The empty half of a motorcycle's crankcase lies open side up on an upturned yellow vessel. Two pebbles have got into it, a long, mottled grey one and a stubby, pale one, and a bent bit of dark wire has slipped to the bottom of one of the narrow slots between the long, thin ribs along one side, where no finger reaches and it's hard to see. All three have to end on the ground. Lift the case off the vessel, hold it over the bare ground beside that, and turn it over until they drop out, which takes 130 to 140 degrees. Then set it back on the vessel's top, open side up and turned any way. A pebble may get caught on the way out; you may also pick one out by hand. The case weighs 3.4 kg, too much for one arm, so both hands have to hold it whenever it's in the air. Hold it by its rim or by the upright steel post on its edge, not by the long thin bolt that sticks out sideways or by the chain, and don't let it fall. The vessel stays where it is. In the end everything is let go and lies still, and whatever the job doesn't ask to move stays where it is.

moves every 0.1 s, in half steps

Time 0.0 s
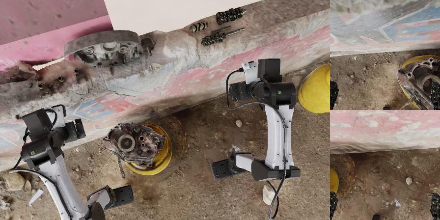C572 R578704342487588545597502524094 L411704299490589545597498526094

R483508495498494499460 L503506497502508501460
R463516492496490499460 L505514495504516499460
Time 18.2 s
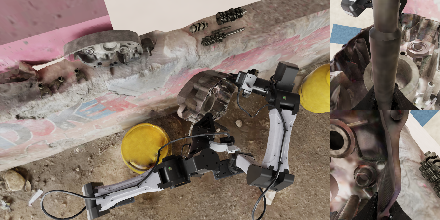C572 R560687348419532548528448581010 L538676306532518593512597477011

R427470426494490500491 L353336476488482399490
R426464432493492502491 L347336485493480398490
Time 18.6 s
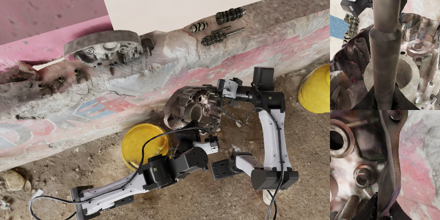C572 R550704341424555534520469593010 L527685302533538586527584452011

R423452456489504503491 L341332506504472397490
R416452460486508506491 L339326511509474401490
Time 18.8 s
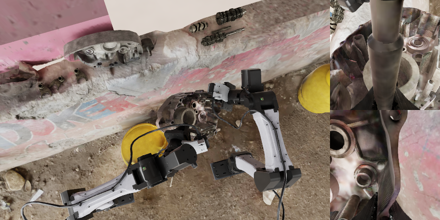C572 R545712336433569526518481597009 L518692301535550579535571439011

R406454464481510509491 L340318516515476400490
R393454466479512517491 L341310520522478406490
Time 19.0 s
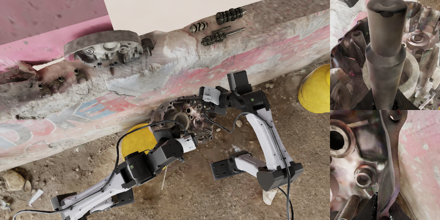C572 R541716333439577521518488598009 L512695300538557573538562432011

R387452467477514523491 L346304524530480413490
R384446470480518528491 L359298529540484422490
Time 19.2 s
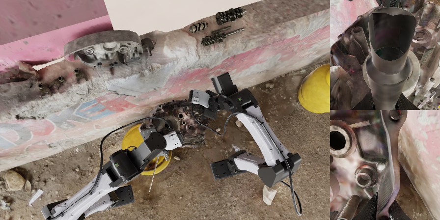C572 R532723327446584509520502598009 L500701299541566563543547423011

R385444474481520532491 L373296533551486429490
R379442481486520536491 L385300541560490440490
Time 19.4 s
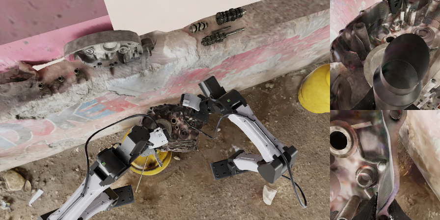C572 R525728323450586503524511597009 L490705298544571556546536419011

R376442484487520538491 L395304548568496448490
R370442489491520541491 L403316552572500458490
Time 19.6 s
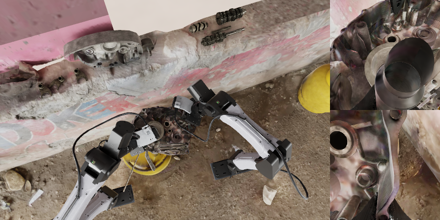C572 R519732319452588498528518594009 L482708298546573550545529416011

R367440492492520543491 L407330557572502464490
R364438498498520543491 L411348558573506468490
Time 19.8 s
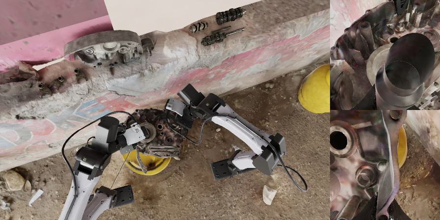C572 R512736316453588494533524591009 L473711299549574546545524414011

R361436501502518544491 L415364559572510472490
R371430508509516542491 L429372555573510475490
